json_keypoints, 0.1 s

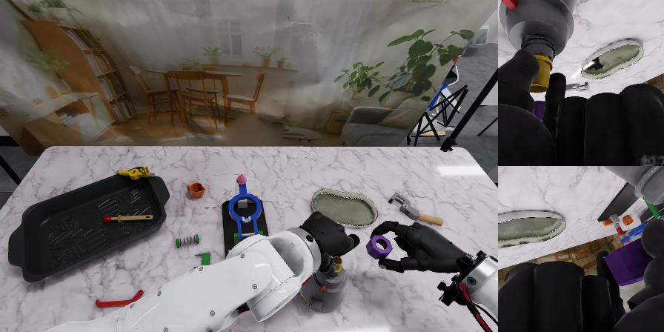R 359 -299 156, -1 87 -50, -100 1 4, 39, tips -23 -122 188, -8 -178 199, -24 -135 99, -2 -129 88, 10 -129 84. L 332 -192 160, -24 -43 -87, 88 -47 -1, 17, tips -10 142 196, 1 161 184, -23 135 90, -9 132 79, 7 126 76. Camera 96 -11 705, 68 0 -73, 0 -100 1
{"right": {"points": [360.1, -402.7, 216.0, 388.9, -299.2, 154.7, 329.5, -298.5, 156.9], "thumb": [-23.5, -122.2, 188.5], "index": [-8.1, -178.1, 199.2], "middle": [-23.8, -134.8, 98.7], "ring": [-2.5, -129.2, 88.3], "little": [10.4, -128.7, 84.2]}, "left": {"points": [360.6, -140.1, 264.2, 348.3, -200.5, 159.6, 315.4, -182.9, 159.9], "thumb": [-10.2, 142.4, 195.6], "index": [1.2, 161.0, 184.1], "middle": [-22.6, 134.6, 89.7], "ring": [-9.5, 132.1, 79.2], "little": [6.8, 125.9, 75.8]}}

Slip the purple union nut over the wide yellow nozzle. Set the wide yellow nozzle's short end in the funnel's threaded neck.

{"right": {"points": [360.0, -402.9, 215.9, 381.4, -299.3, 154.9, 337.1, -298.7, 156.5], "thumb": [-23.9, -122.3, 188.5], "index": [-8.2, -178.2, 199.2]}, "left": {"points": [360.8, -138.9, 260.6, 340.5, -195.1, 156.0, 322.9, -185.6, 156.3], "thumb": [-10.5, 142.3, 195.6], "index": [1.0, 161.5, 184.5]}}
